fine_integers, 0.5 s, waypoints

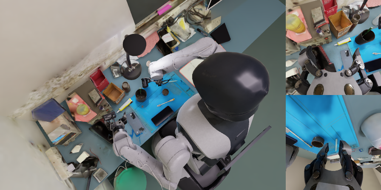R 383 -59 64, -9 -15 -98, 87 -50 0, 32. L 352 353 209, 78 -21 -60, -26 -96 -1, 121. Camera 113 308 1296, 21 -16 -96, -62 -78 -1
38341,-5854,6390,26352,15223,-2304,3206,35190,35264,20884,26865,-3636,13512,12060

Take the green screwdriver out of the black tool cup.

41704,8758,15187,28326,16362,4630,3320,35190,35264,20884,26865,-3636,13512,12060
